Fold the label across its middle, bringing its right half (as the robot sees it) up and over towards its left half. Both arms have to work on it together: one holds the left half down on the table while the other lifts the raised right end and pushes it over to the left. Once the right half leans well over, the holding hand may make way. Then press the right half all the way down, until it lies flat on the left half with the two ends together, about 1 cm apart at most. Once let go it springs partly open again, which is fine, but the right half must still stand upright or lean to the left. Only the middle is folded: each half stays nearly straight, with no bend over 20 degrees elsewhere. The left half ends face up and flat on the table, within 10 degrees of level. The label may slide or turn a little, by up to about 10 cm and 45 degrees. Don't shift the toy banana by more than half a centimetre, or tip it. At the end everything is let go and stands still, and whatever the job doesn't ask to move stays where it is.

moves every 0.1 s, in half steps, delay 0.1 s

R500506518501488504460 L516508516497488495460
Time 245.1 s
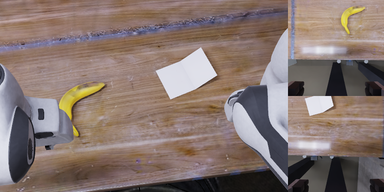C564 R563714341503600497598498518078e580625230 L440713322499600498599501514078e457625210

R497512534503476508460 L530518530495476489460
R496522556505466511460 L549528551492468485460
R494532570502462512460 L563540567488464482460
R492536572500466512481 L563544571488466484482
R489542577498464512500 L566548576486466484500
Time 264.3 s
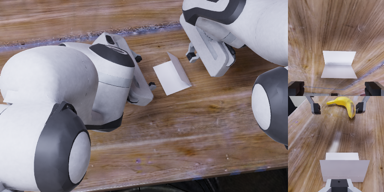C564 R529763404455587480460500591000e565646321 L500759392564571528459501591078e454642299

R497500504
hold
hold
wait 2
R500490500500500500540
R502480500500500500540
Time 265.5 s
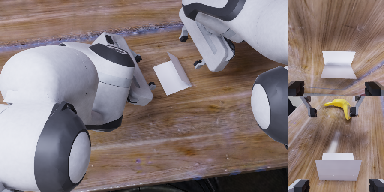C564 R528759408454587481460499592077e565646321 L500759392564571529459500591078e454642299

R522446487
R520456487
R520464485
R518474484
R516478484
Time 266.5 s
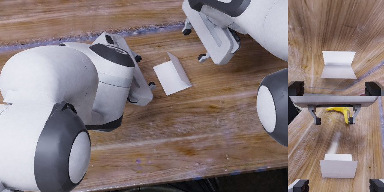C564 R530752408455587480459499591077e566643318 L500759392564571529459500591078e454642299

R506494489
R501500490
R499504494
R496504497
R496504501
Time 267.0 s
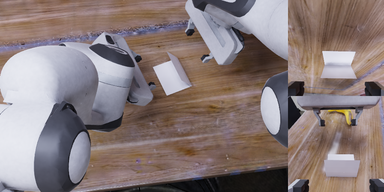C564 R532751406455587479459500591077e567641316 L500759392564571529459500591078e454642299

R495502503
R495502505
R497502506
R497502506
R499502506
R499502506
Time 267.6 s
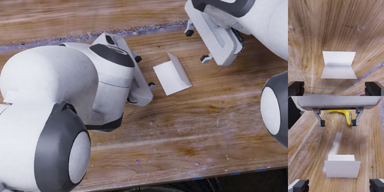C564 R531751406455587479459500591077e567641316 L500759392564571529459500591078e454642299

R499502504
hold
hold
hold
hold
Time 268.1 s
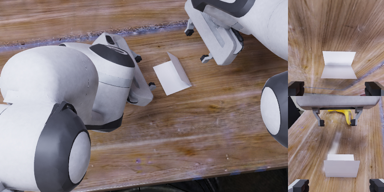C564 R531751406455587480459500591077e567641316 L500759392564571529459500591078e454642299

hold
hold
hold
hold
hold
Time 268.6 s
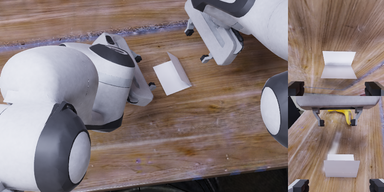C564 R531751406455587480459500591077e567641316 L500759392564571529459500591078e454642299

hold
hold
hold
hold
hold
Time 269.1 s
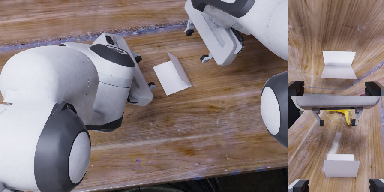C564 R531751406455587480459500591077e567641316 L500759392564571529459500591078e454642299

done
